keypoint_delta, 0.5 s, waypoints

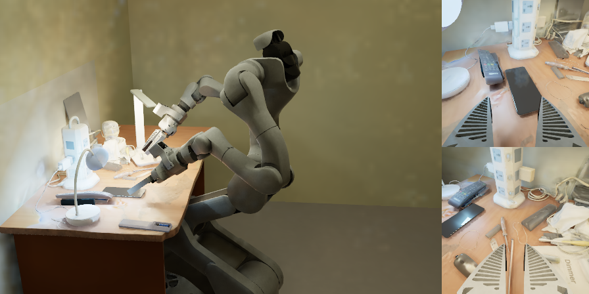R -328 727 1954, -64 71 -30, -42 0 91, 36. L -314 759 1641, -73 61 31, 41 2 91, 96. Base. Camera 818, 0 34 94, 100 0 0

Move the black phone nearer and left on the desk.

R500500500498500504502500496 L477510571448489464510492437 B500500500
